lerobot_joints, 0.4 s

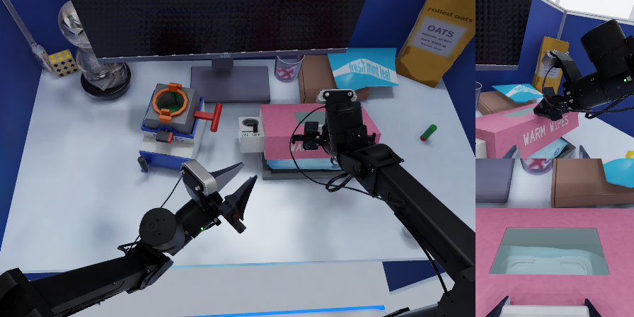R joints 18 89 66 -20 13 13, 438 -218 152, 73 -1 -69, -4 -100 -3, 51. L joints -44 88 33 65 6 -17, 297 -24 232, 62 -77 16, -78 -56 28, 41. Camera 7 20 851, 46 -5 -89, -6 -100 2
{"right_j1.pos": 17.5, "right_j2.pos": 88.8, "right_j3.pos": 66.5, "right_j4.pos": -20.0, "right_j5.pos": 12.7, "right_j6.pos": 13.5, "right_grip.pos": 58, "left_j1.pos": -44.0, "left_j2.pos": 88.5, "left_j3.pos": 33.3, "left_j4.pos": 64.5, "left_j5.pos": 5.7, "left_j6.pos": -16.6, "left_grip.pos": 47}

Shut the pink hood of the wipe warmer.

{"right_j1.pos": 22.2, "right_j2.pos": 80.3, "right_j3.pos": 41.0, "right_j4.pos": 11.1, "right_j5.pos": 20.0, "right_j6.pos": 10.7, "right_grip.pos": 53, "left_j1.pos": -44.0, "left_j2.pos": 88.5, "left_j3.pos": 33.3, "left_j4.pos": 64.5, "left_j5.pos": 5.7, "left_j6.pos": -16.6, "left_grip.pos": 48}
